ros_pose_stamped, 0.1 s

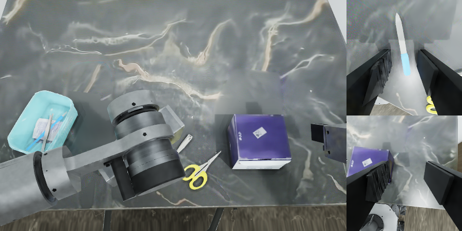R 447 -311 136, 47 4 -88, 9 -100 0, 52. L 434 26 14, 10 8 -99, 60 -80 0, 38. Camera 280 -37 554, 43 0 -90, -1 -100 0
right_pose: {position: {x: 0.4467, y: -0.3111, z: 0.1355}, orientation: {x: -0.970, y: -0.041, z: -0.240, w: 0.012}}
right_gripper: {position: 0.0518}
left_pose: {position: {x: 0.4343, y: 0.0255, z: 0.0138}, orientation: {x: -0.946, y: -0.318, z: -0.059, w: 0.021}}
left_gripper: {position: 0.0384}

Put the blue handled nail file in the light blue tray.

right_gripper: {position: 0.0504}
left_pose: {position: {x: 0.4374, y: 0.0278, z: 0.0127}, orientation: {x: -0.947, y: -0.315, z: -0.065, w: 0.017}}
left_gripper: {position: 0.0391}
